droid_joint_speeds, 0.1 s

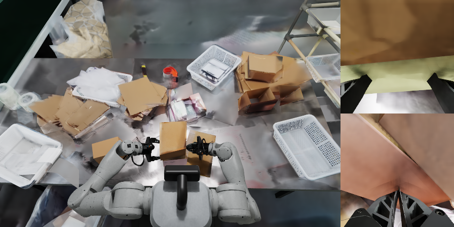R joints -91 -62 83 -103 -17 -29 64, 383 -45 118, 26 87 -43, 70 14 70, 4. L joints 89 -33 -69 -111 -14 8 -51, 366 104 118, 25 -76 -60, -96 -12 -26, 82. Camera -149 24 1281, 56 2 -83, 2 -100 -1

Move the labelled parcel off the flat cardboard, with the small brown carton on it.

[0.18, -0.08, -0.15, 0.16, -0.01, -0.08, 0.06, 0.95, 0.30, 0.16, -0.20, -0.09, -0.11, -0.03, 0.17, 0.00]
